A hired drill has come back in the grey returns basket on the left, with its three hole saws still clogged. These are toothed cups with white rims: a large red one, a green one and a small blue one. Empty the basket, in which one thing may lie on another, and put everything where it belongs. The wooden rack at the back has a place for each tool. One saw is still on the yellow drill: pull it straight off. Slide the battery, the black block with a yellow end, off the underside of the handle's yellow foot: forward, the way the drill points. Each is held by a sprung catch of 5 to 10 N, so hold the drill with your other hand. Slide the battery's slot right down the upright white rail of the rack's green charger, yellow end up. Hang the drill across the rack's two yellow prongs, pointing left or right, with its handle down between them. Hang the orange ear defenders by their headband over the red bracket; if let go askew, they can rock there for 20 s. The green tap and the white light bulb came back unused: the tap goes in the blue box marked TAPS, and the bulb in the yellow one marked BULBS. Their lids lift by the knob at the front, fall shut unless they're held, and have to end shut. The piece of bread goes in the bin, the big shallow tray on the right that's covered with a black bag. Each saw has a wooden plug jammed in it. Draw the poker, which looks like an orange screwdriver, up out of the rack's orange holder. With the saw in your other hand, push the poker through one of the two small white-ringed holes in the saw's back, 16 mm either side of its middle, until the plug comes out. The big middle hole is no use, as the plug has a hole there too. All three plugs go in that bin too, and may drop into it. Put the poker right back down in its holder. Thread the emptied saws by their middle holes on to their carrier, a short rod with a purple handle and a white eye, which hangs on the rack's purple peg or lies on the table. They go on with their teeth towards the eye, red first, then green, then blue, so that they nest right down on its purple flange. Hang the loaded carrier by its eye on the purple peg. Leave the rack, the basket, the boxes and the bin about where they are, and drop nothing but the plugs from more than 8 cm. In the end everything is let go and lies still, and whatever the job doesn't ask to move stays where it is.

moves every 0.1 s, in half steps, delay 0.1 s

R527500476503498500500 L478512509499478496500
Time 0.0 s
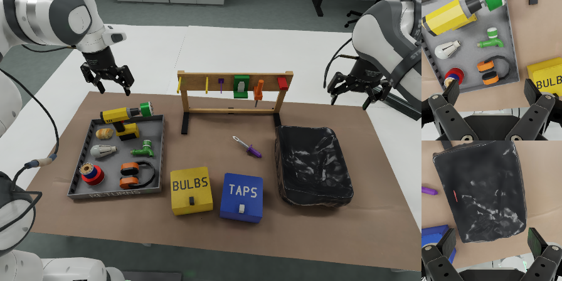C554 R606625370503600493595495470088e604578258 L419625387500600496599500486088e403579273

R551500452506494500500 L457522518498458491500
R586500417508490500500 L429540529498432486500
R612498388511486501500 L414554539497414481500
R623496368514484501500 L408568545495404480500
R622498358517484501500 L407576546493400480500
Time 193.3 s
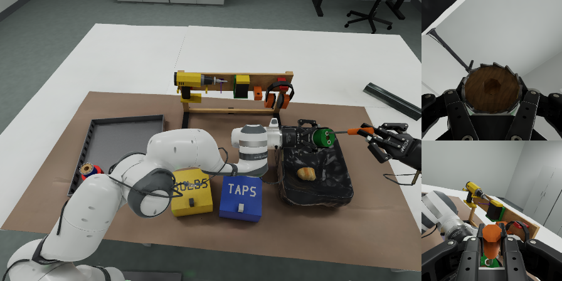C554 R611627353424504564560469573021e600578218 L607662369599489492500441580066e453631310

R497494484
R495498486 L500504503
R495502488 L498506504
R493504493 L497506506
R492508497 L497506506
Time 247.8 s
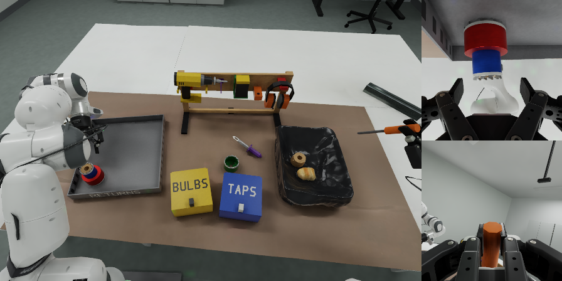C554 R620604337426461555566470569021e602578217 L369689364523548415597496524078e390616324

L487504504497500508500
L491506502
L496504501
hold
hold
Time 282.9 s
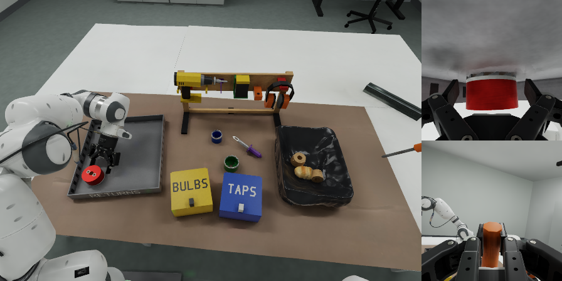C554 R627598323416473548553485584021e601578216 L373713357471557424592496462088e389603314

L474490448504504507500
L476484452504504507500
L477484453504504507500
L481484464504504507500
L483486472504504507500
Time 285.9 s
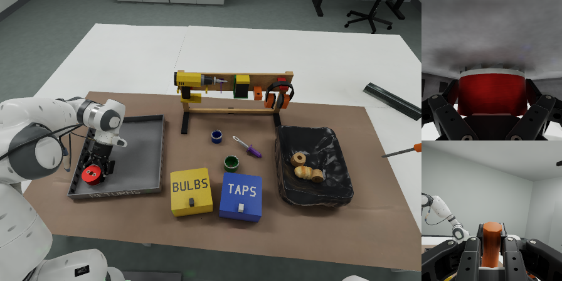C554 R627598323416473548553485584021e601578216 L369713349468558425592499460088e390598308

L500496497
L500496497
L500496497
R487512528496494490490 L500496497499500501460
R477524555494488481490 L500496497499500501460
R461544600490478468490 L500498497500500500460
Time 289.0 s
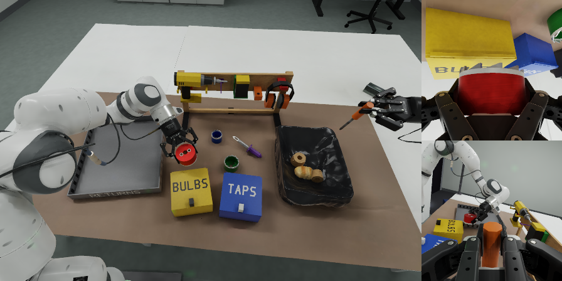C554 R610617364401506513511475596021e618580259 L485684359553556436582485555079e406593303

L697468492499444493490
L694468495499444493490
L691468500499444496490
L689468507497442497490
L689464516497440497490
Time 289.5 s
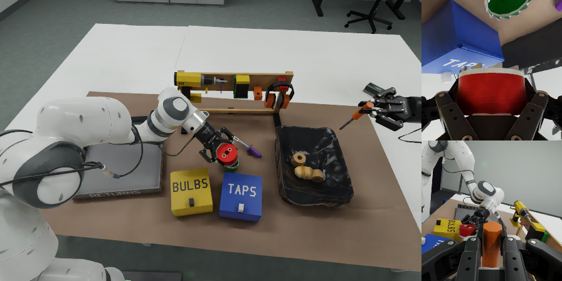C554 R610617364401507513511474596021e618580259 L525680358573552456560482578079e415592300

L690464523497438497490
L692464531494436497490
L697464543494436497490
L702464554493434495490
L706462565495432494490
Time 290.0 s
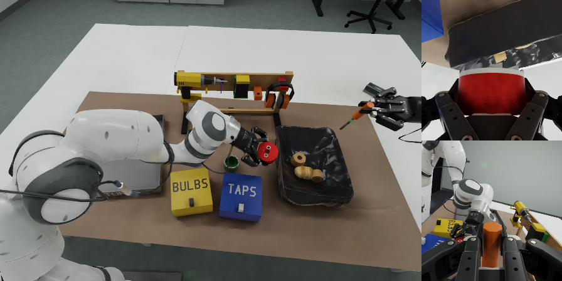C554 R610617364401507513511474596021e617580259 L562675358583554486528481594079e429595297

L700464573495432494490
L691468578497434497490
L671468580500438497490
L656464580503442494490
L629462572505452493490
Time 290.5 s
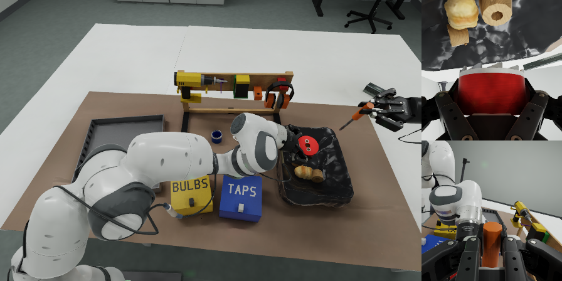C554 R610617363401506513511475596021e617580258 L596672365581557516492483598079e452610294

L608460567506458492490
L583464560506468492490
L564468556506474492490
L548472554505478493490
L538474552505480493490
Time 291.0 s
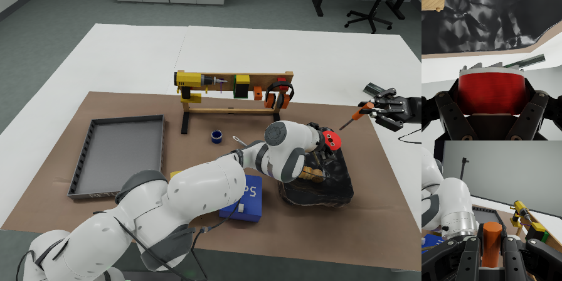C554 R610617364401507514511475596021e617580258 L612669369576557532475480595079e469626286

L525476545502486493490
L512478537502490493490
L502480536500492492490
L495480537500490492490
L490480536499490493490
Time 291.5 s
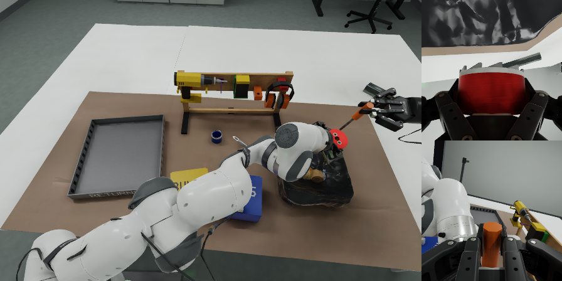C554 R610617364401507514511475596021e617580258 L617668369575556535473479594079e472634286

L488480538499490493490
L490484533500492494490
L493490522502494496490
L496498514
L500500506
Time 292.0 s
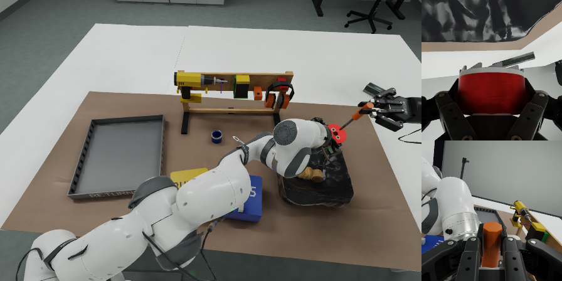C554 R610617364401507514511475596021e617580258 L615666374575554538468480593079e472635287

hold
hold
hold
hold
hold
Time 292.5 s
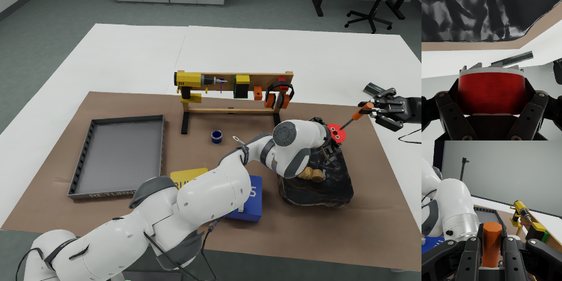C554 R610617364401507514512475596021e617580258 L615666374575553538468479592079e472636287

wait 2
R500502506
R498504510
R496508517
R493512522
R495514524
R496516522
R500520521
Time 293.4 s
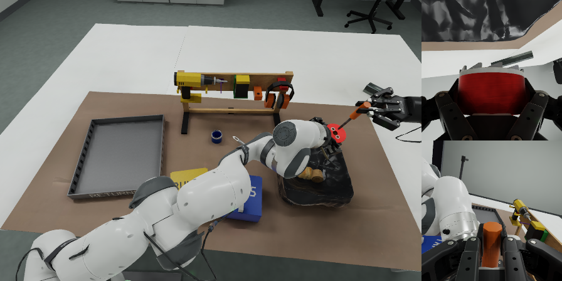C554 R608618365401508514512475596021e617580259 L615666374575553538468479592079e472636287

R502522520
R502520517
R502518517
R501514516
R501510513506498503490
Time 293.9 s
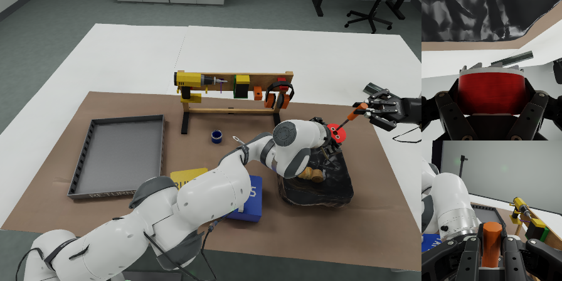C554 R608620366401508514512476596021e618580260 L615666374575553538468479592079e472636287

R501508513506498503490
R501508513506498503490
R502506511506498503490
R501504510
R503500506
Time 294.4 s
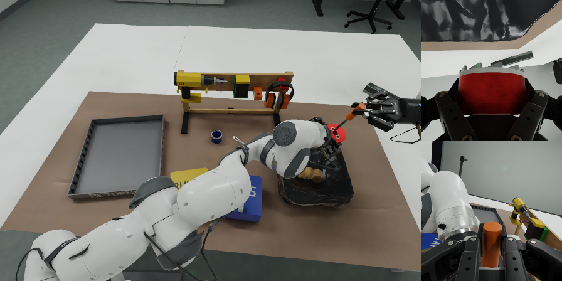C554 R608622368401506514512475596021e618581261 L615666374575553538468479592079e472636287

R503496503
R504494499
R503494497
R503496497
hold
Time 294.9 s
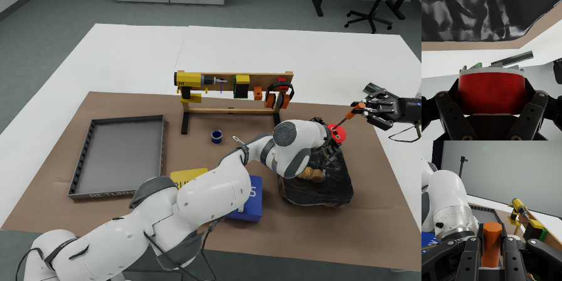C554 R608621368401506514512474596021e618581262 L615666374575553538468479592079e472635287

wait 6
R499502499
hold
R499506499
R497508500
R497510500
R499512501
R499512501
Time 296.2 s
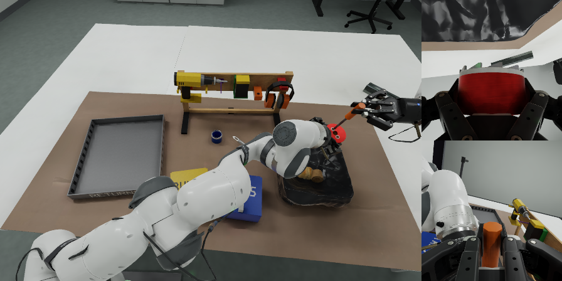C554 R608622368401506513511475596021e618582263 L615666374575554538468479592079e472635287

R499514501
R499512501
R499512501
R499508501
R497508500
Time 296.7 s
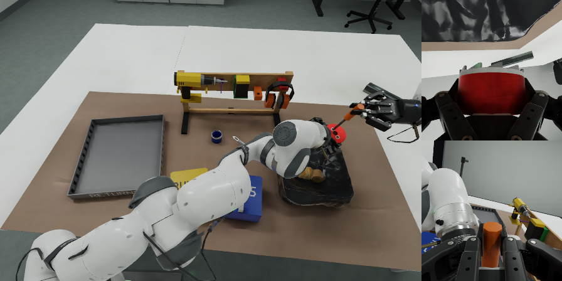C554 R608623369401505513511475596021e619582264 L615666374575554538468479592079e472635287

R499506499
R499506499
R499506499
R499506499
R499506499
R499504499
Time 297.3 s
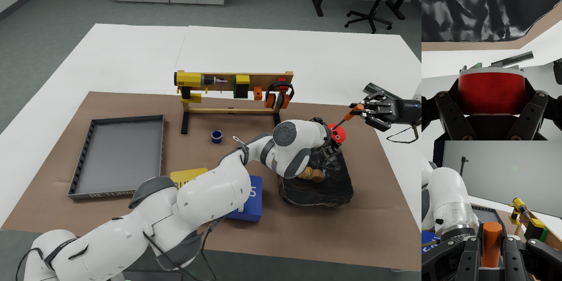C554 R608623369401505513511474596021e619582264 L615666374575554538468479592079e472635287

R499504499
R499504499
R499506499
R497508500
R499510501
R500512503
R498516504
R500518506
R500522506
R500526508500500500490 L503496500
R500530508 L503494500
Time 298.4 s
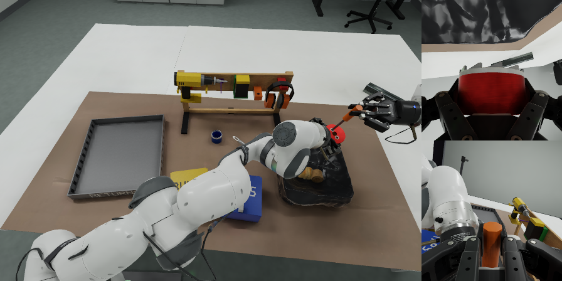C554 R608625369401505513511474596021e619582265 L615667374575554538468479592079e472635287

R501534510 L503492500
R501534510 L503492500
R501534510 L503492500
R500530508 L503496500
R500524506
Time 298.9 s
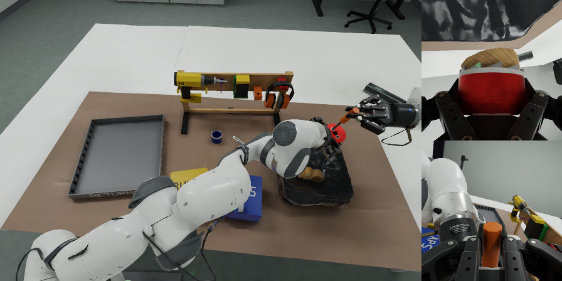C554 R608629370401505513512474596021e620583266 L615665374575553538468479592079e472635287

R498520504 L500508500
R498520504 L500508500
R498518504 L500510500
R498518504 L500512500
R498520504 L500510500
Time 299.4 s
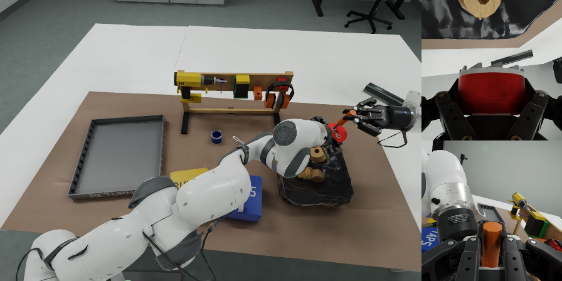C554 R608633371401505514512474596021e620584268 L615664374576553538468479592079e472635287

R500516503 L500510500
R499514501 L500510500
R499514501 L500510500
R499510501 L500510500
R499508501 L500506500
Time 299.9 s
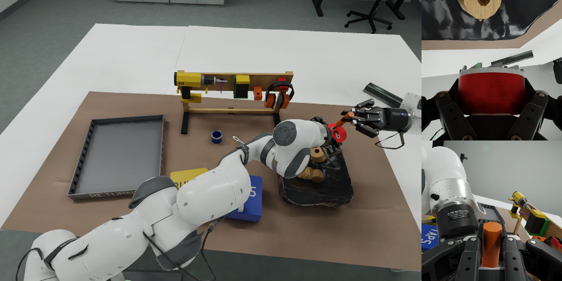C554 R608635371401504514512474596021e620584269 L615665374575553538468479592079e472635287

R499504501
hold
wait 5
R503480497
R502462493
R505436488
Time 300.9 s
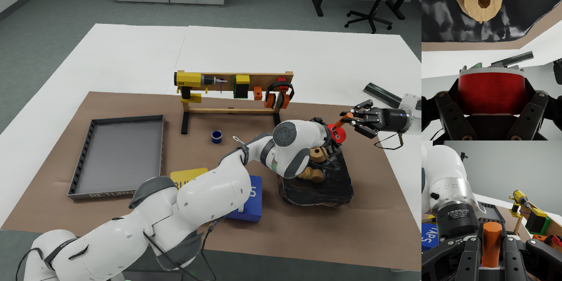C554 R608635371401505513511474596021e620584268 L615666374575554538468479592079e472635287

R505414482499500501490
R507396478
R510386475
R511374471497502506490
R513366470495502507490
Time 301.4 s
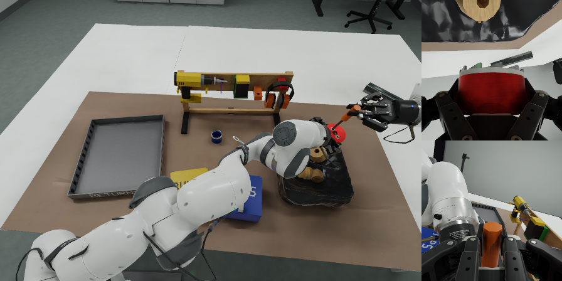C554 R607622369401507513510472596021e618582263 L615666374575554538468479592079e472635287

R514360468495502510490
R513356467495502510490
R511374471495502510490 L474506504497502506490
R511394474494502508490 L450512504495504512490
R510428481494500508490 L411522505493506522490
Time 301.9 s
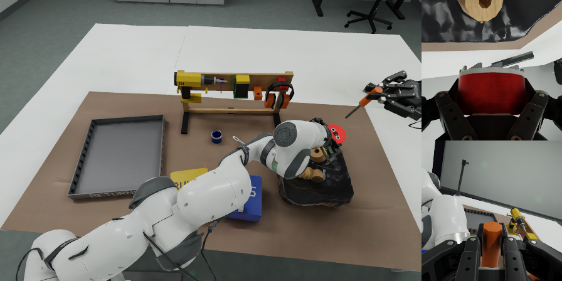C554 R608600364401508514511471595021e616579256 L614667374575555538468479592079e471632287

R509454486494500511490 L374524500491508532490
R509470492494500511490 L340528493487514539490
R510478493494500511490 L317532482484518542490
R510478493494500511490 L303536473479524540490
R510478493494500511490 L298540467478528536490
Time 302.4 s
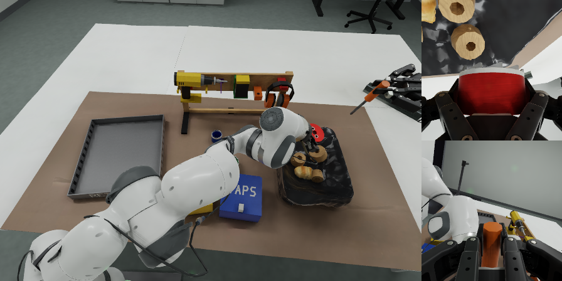C554 R608597363401508514511472595021e615578254 L592673379563571531478478595079e462616287

R509482495495500510490 L298540461476532530490
R507490496497500506490 L302540460475534523490
R504496499 L308538460474536513490
L312534462476538506490
L318532462476540497490
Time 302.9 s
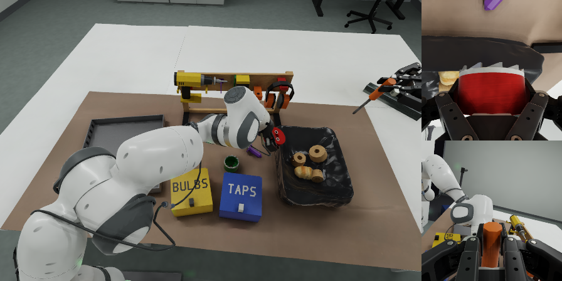C554 R610594362401504514512475596021e616578254 L557682379554584508500491600079e445600290

L322530464476540492490
L326526465478540485490
L330524467481540479490
L333522467483538472490
L337522469486538467490
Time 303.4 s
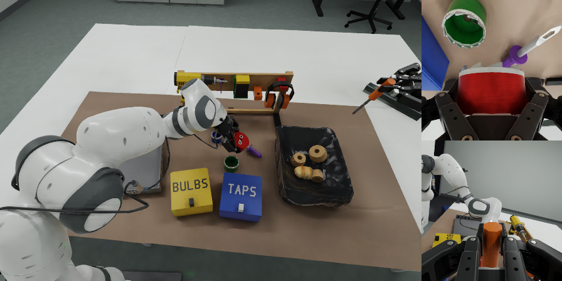C554 R610595363401504514512475596021e616579254 L522690379557580481524505597079e430594295

L339520470488536460490
L341520473491534454490
L364528477495526456490
L388540483498522459490
L438558488500514470490
